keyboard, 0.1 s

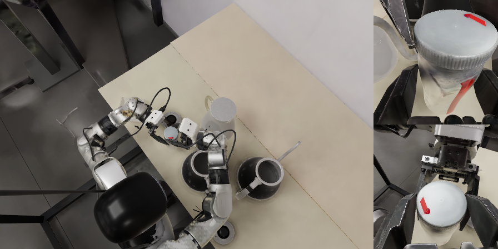R -49 819 276, -86 42 30, 33 2 94, 50. L -56 865 278, 76 38 -53, -57 -2 -82, 50. Camera 996, 0 94 35, 100 0 0

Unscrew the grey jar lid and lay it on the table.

R> r5 x41 L> f1 x42
